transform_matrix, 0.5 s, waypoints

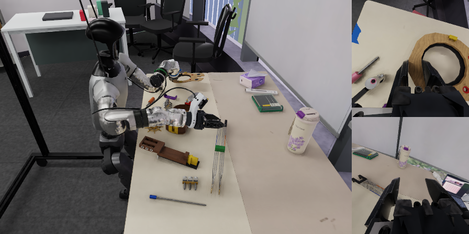R 420 -254 229, 96 15 -22, 20 -94 27, 56. L 264 403 52, 0 65 -76, 97 18 14, 27. Camera 257 -963 768, 1 81 -59, 100 -2 0
right matrix: 0.171 0.205 0.964 0.420 0.308 -0.940 0.145 -0.254 0.936 0.272 -0.224 0.229; gripper: 0.056
left matrix: -0.229 0.973 -0.005 0.264 0.740 0.177 0.649 0.403 0.632 0.145 -0.761 0.052; gripper: 0.027

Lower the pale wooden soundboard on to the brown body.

right matrix: 0.176 0.533 0.828 0.398 0.408 -0.805 0.431 -0.172 0.896 0.262 -0.359 0.286
left matrix: -0.097 0.942 0.322 0.308 0.772 -0.132 0.621 0.399 0.628 0.309 -0.715 0.106; gripper: 0.016
